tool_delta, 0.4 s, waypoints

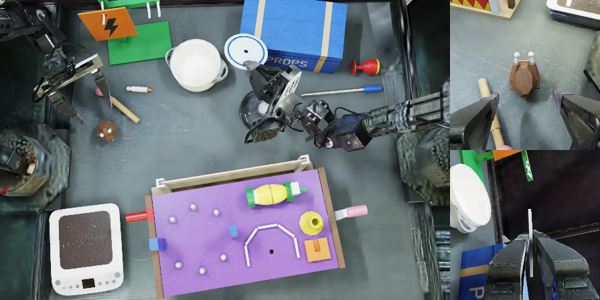R 40 792 346, -76 6 65, 13 -96 24, 3. L -304 891 281, 43 55 -72, -86 1 -50, 63. Camera 949, -1 98 21, 100 1 0

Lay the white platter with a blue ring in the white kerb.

R638538484515539538497 L500500500500500500501
